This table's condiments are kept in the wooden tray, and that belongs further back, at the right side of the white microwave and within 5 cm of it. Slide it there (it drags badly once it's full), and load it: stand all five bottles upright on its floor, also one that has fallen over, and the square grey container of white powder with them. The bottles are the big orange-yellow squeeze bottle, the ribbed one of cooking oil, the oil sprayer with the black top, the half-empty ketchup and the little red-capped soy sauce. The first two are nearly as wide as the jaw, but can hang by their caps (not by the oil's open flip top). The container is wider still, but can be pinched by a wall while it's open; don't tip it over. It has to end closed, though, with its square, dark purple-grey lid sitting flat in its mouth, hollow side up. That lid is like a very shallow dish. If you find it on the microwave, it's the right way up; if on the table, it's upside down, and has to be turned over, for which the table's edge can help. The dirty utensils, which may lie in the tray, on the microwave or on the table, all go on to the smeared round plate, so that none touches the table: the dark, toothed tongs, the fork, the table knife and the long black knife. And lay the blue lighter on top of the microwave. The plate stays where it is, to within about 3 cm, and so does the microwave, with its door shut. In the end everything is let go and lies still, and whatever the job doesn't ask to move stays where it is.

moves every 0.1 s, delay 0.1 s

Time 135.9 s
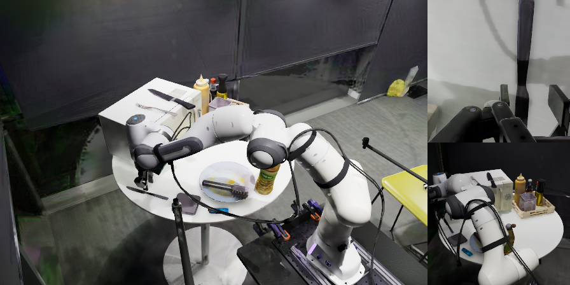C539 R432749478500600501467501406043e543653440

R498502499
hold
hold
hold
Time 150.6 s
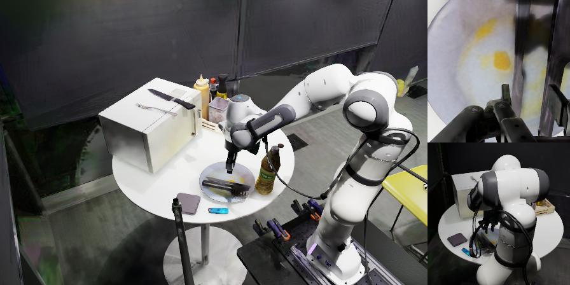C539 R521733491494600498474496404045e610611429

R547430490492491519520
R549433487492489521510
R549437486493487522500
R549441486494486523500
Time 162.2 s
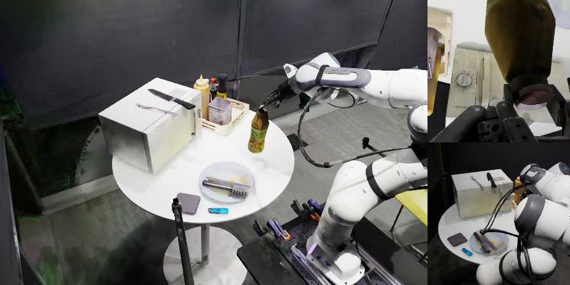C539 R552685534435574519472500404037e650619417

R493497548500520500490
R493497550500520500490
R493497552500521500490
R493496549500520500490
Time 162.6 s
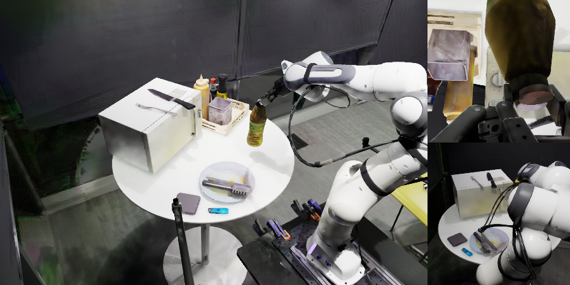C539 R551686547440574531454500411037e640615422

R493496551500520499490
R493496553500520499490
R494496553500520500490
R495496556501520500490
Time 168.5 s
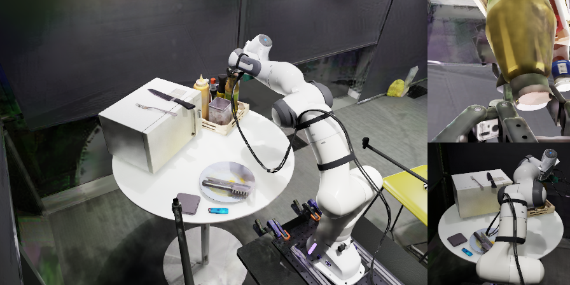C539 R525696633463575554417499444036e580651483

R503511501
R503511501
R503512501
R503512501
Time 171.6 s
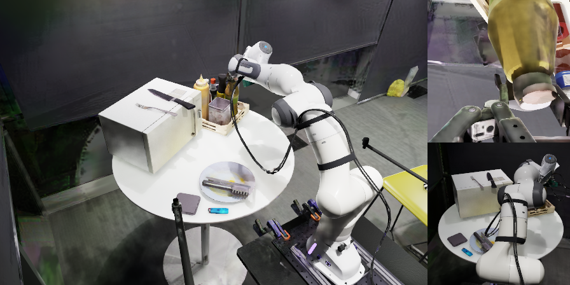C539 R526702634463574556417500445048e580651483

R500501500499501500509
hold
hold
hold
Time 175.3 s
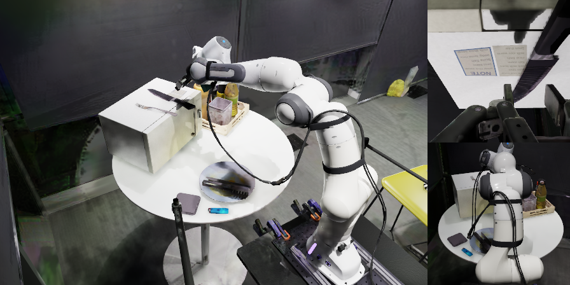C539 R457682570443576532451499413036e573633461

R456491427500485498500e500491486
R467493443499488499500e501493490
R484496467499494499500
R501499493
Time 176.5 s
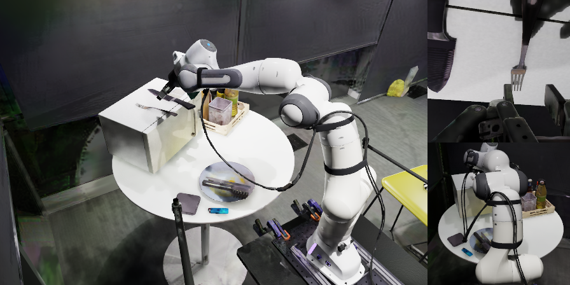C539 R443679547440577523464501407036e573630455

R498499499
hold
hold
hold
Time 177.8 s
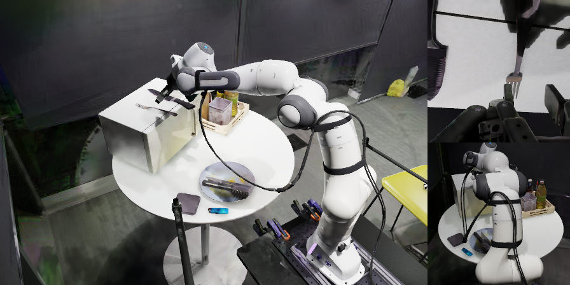C539 R440684547441578521465499406036e571632457

R473521512
R475516511502501503500
R477512510502501503500
R479509509502501503500
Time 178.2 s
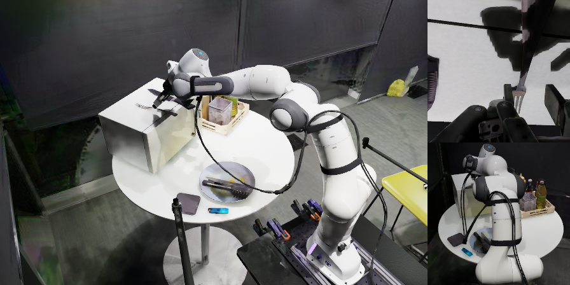C539 R436691549442579521465499406036e566637460

R481508508503501503500
R482508507503501502500
R483508507503501502500
R483508507502501502500
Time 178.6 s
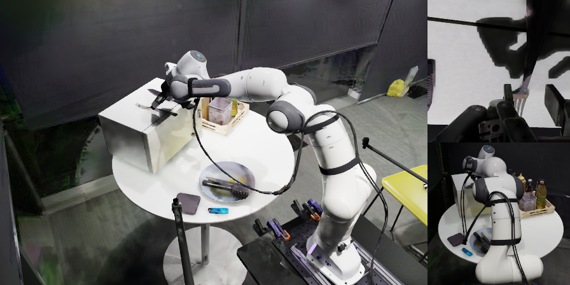C539 R434694550441578521465499406036e564640461

R483508507502501502500
R484509507502501502500
R485507506503501502500
R487505505503501502500
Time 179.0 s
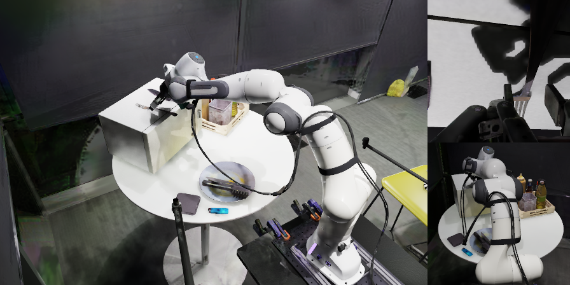C539 R432695551441578521465498406036e563642462

R489503504503501502500
R490502504503501502500
R490502504503501502500
R490502504503501502500
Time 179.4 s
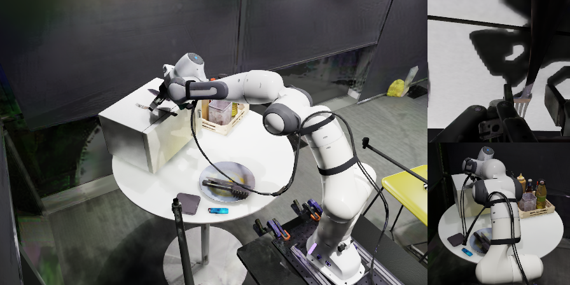C539 R431696551441578521465498406036e562643463

R492502503502501501464
R495502503501500501464
R497501503501500500467
R500500503501500500477
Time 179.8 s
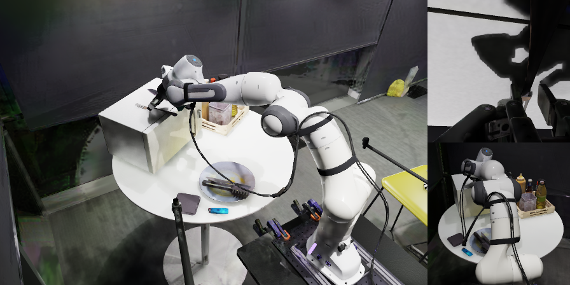C539 R429697551440577522464500407019e561644463

R501499502500500500485
R501499500500500500485
R501499499500500500485
hold
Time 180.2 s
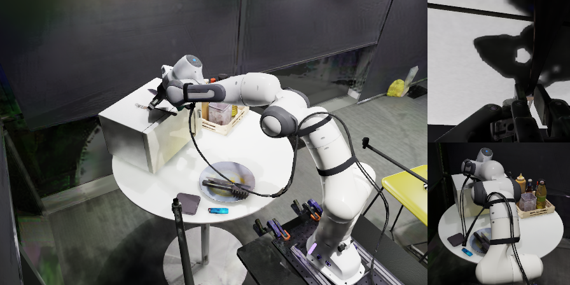C539 R429696552440577523464500407015e561645463

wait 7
R501498499
R501497499
R501495499
R501493499
R501489499
R501486499
R502479499
R502474498
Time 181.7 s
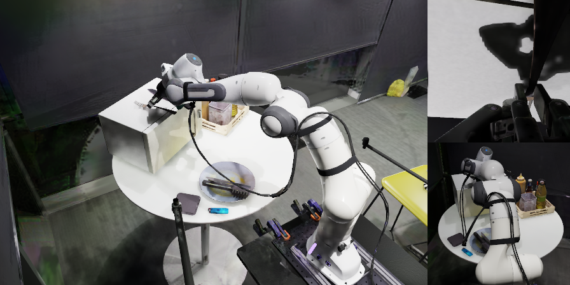C539 R428693552439576524464501407015e561645462

R503480497
R504488497498500498490
R504497498498500497490
R504502498498500497490
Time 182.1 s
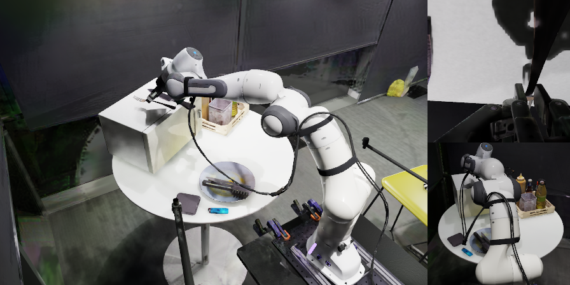C539 R428687552438575524464501407015e561644462

R503502498498500497490
R503502498
R502501499
hold
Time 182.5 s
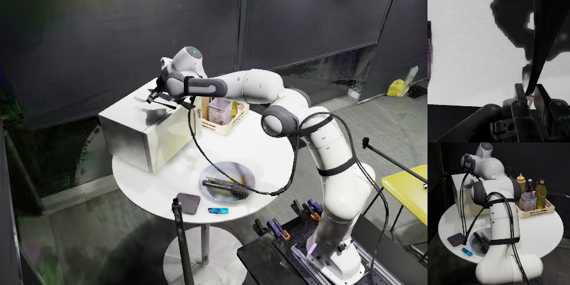C539 R429688552440576523464500407015e561644462

hold
hold
hold
hold
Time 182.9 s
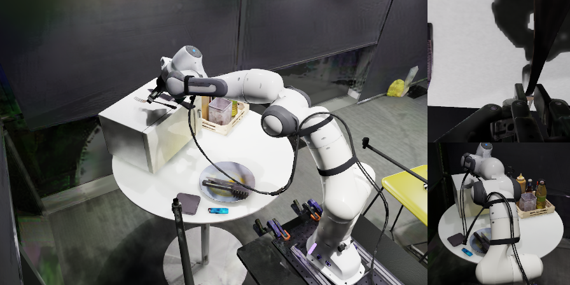C539 R429687551441577523464500407015e561643462

hold
R506497495500499501490
R513493489500498502490
R525495480500496504490
R536498471499495505490
R543502465499493506490
R550505461500491506490
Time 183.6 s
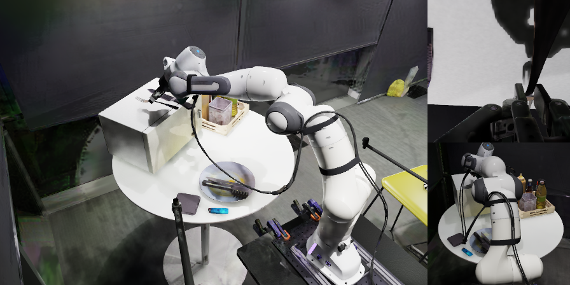C539 R432687549438575521466499406015e565639460

R553508459501490507490
R556510458502489508490
R547509465503492505490
R549509467504492505490
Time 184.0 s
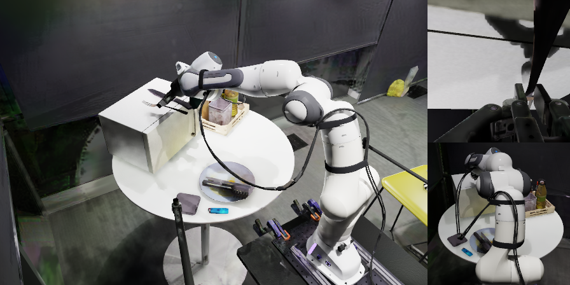C539 R443688542430570514475495403015e576629457

R550509468505491506490
R554510467506489508490
R547509474506492506490
R548513475506494504490
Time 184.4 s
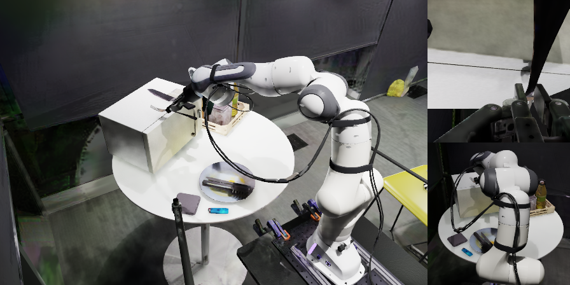C539 R453690535424564508485494401015e585622453

R548516472505494503490
R550519468505493503490
R543516473504495501490
R544518474504497500490
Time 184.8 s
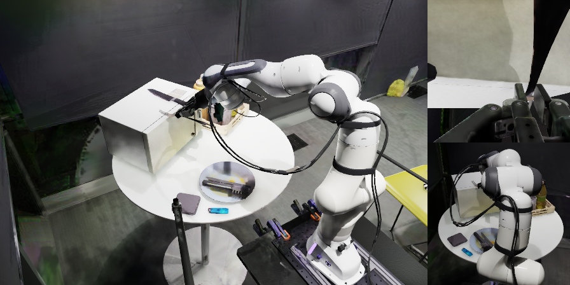C539 R463694531420560504492496400015e591618449

R544521472504498499490
R547526469504498499490
R540522474503499498490
R541524475503501497490
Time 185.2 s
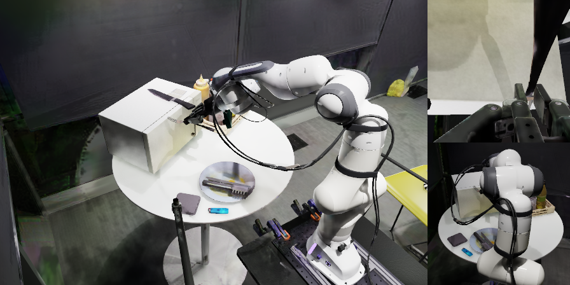C539 R472699526419559503494498400015e595616444

R542526475503502496490
R546530473503503496490
R540525478503503496490
R541526479503504495490
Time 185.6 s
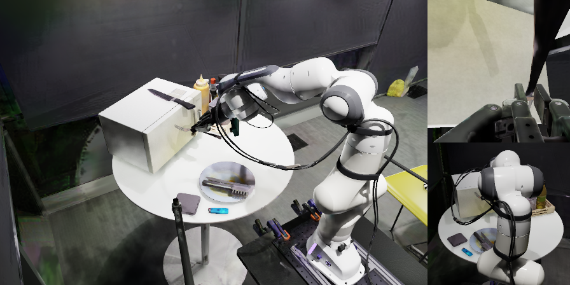C539 R479706520421561504494497400015e597614439

R542528479503506494490
R546533478503507493490
R540528482504506493490
R540529480504506493490
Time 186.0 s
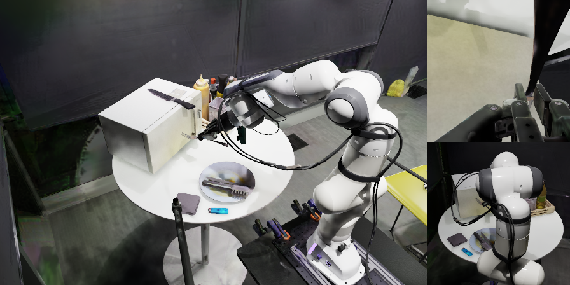C539 R487714516423563505490496401015e599613435

R540531479504507492490
R543535477503508491490
R538529480503506492490
R538530480503506492490
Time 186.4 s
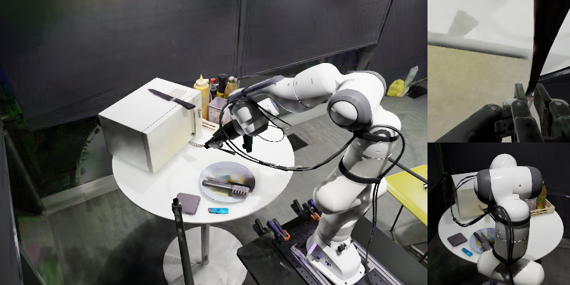C539 R494722511426567509485496401015e599612433

R540532480504507492490
R542535479504508491490
R537529481503506492490
R534527483503505492490
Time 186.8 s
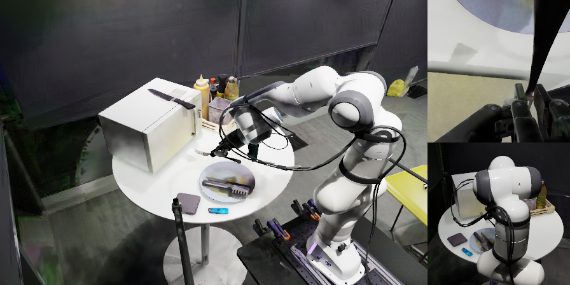C539 R501730507430570512479496402015e599612432

R532525486503505492490
R530525487504505492490
R528524487503504492490
R526522488503503493490
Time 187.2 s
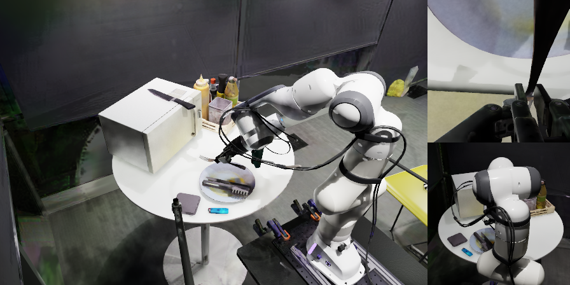C539 R505736504432572515475496403015e599612432

R524521490503503493490
R523520492503502493490
R522520492503502493490
R521519492502502493490
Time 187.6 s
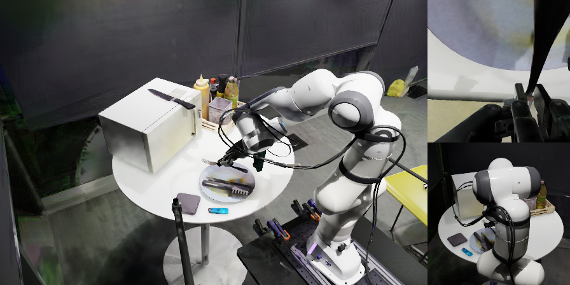C539 R508739503434573516473496404015e599612432

R521519491502502493490
R521518491502502493490
R520515492503502494490
R518513492503501494490
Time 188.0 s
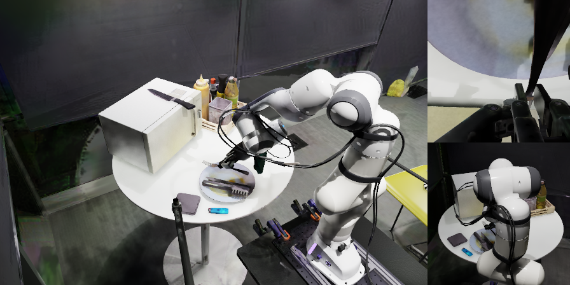C539 R509741502435574516472496404015e598613433

R518511493503501494490
R517510493502501494490
R517510493502501494490
R517510493502501494490
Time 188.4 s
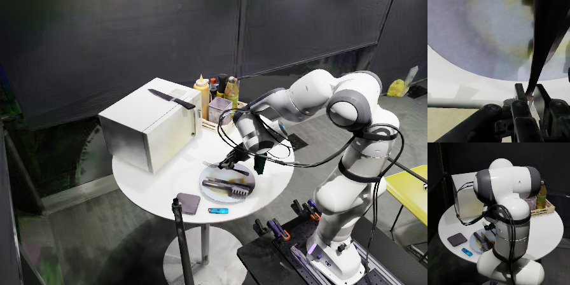C539 R509742502435574517471497404015e598613434

R515508493502500495490
R510505496502500497490
R506501498
R503498500
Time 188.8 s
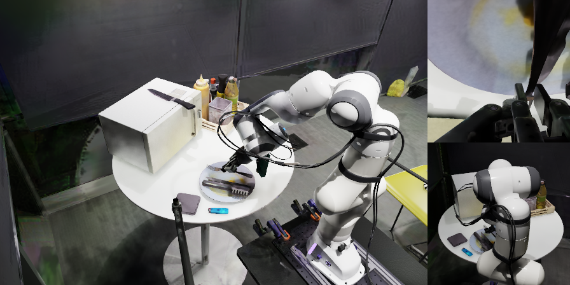C539 R513745500439577518471499404015e598613433

R501497501
R500496501
R500496501
R500497501
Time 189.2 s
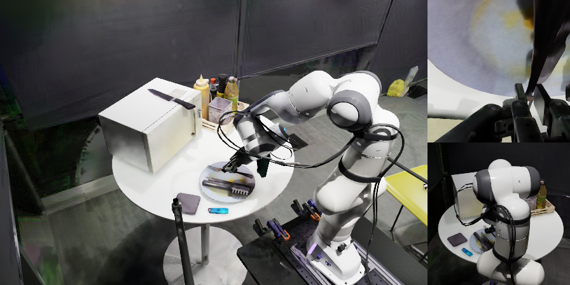C539 R513745500439577519471500404015e598613433

R500498501
hold
hold
R500507500
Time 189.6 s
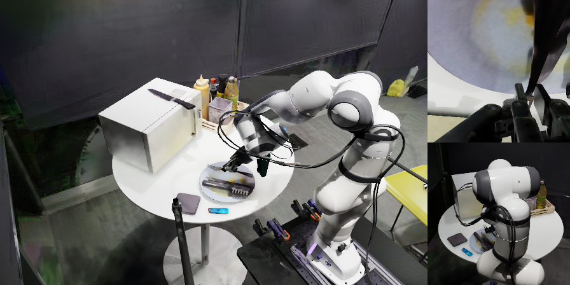C539 R513744501439577519471501404015e598612432

R500512500
R500515500
R499517501
R498519502
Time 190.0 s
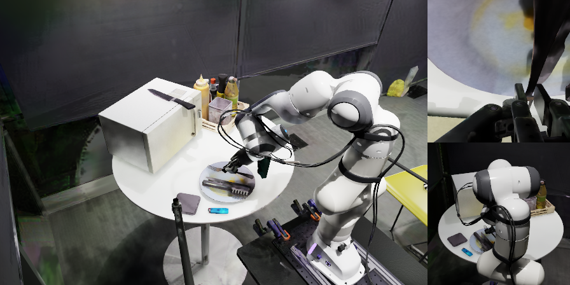C539 R514745500439576520470501404015e598613433

R497519504
R497515506
R496514508
R494513509
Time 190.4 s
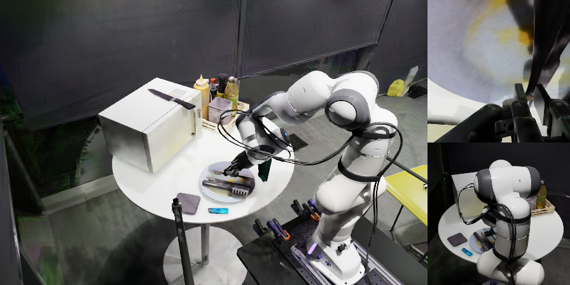C539 R515749498439577519471501404015e597613435

R494514509
R494513509
R494511509
R494508509
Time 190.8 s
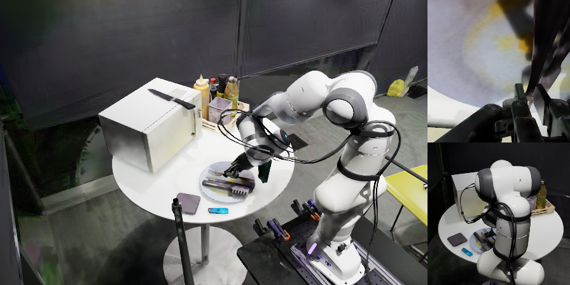C539 R515751498439577519471501404015e596614437

R493507509
R493506509
R494506508
R496505505
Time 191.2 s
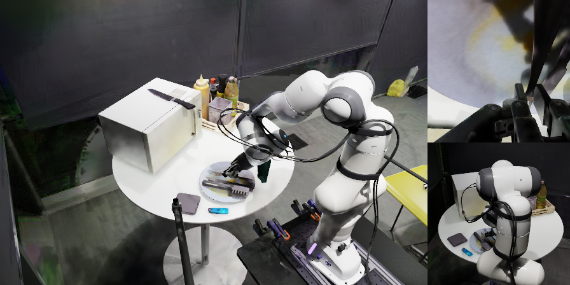C539 R514751500439577519471501404015e596614439

R497503502
hold
R499499499
R500498498
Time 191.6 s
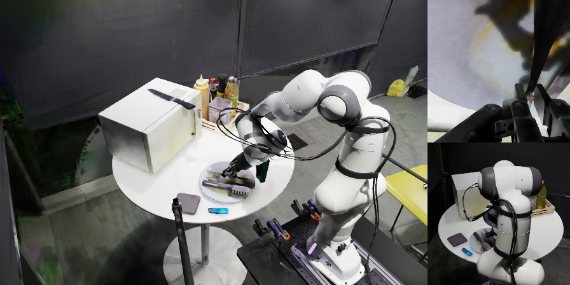C539 R513753501439577519471500404015e594615442

R501498498
R501498498
R501498498
R501498498
R501498498
R501498498
R501498498
R501498498500500500514
R501498498500500500512
R501498498500500500512
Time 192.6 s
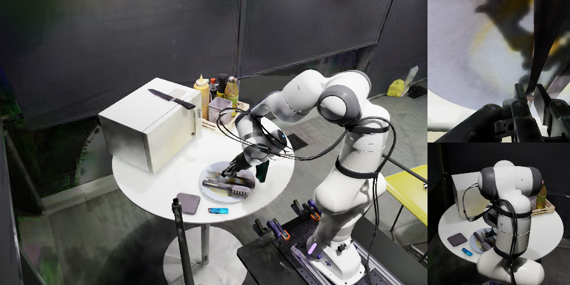C539 R513753501439577519471500404019e594615442

R502499498
R501500498
R501500498
hold
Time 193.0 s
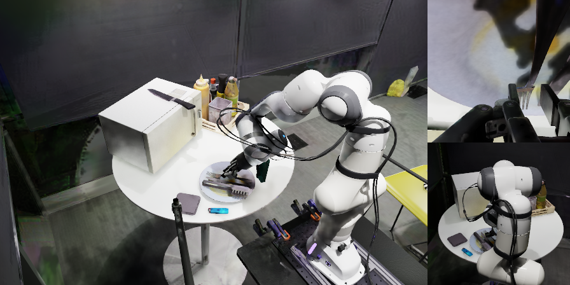C539 R513752501439577519471500404027e595615441

hold
hold
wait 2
R504492498
R510484497
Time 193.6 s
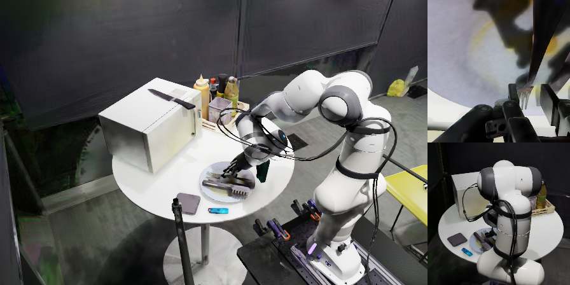C539 R513752501439577519471500404027e595614440

R517467494
R522452492
R516449477501497496518
R508452461501495492518
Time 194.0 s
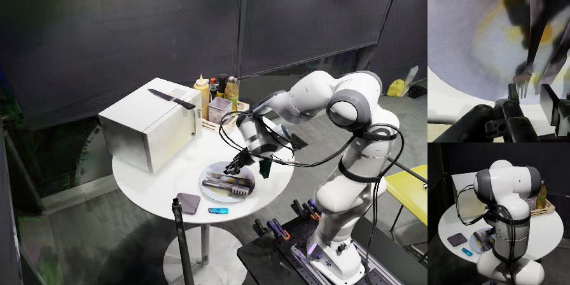C539 R517745500439577517471499404029e599612431

R501469448501493489515
R497485444501492488506
R498497448501492488500
R498504454500492488500
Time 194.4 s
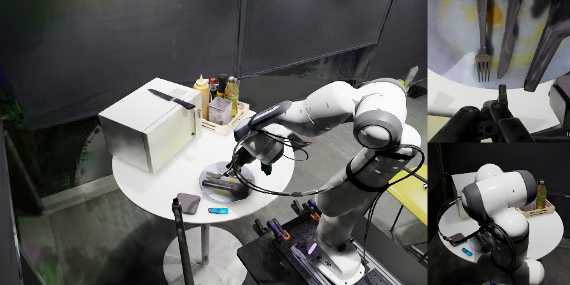C539 R515736485445583512479501402045e607611413

R496506458500492488500
R494506458499492488500
R492505457499492488500
R491505456499491489500
